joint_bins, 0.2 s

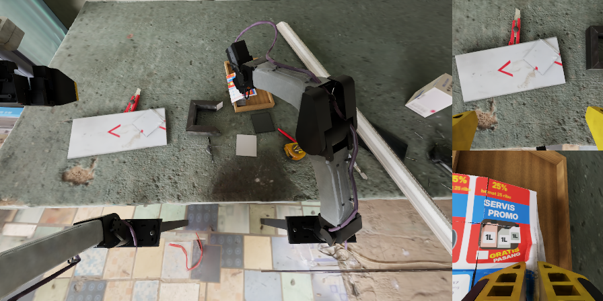R joints 27 140 116 -32 33 -5, 567 -117 68, 67 -26 -69, 18 -85 49, 8. L joints 12 76 99 -82 6 10, 276 350 316, 52 0 -86, 0 -100 0, 94. Camera 44 -3 561, 39 -1 -92, -2 -100 1

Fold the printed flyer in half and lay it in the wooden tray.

112 122 103 150 94 138 0 128 128 128 128 128 128 255
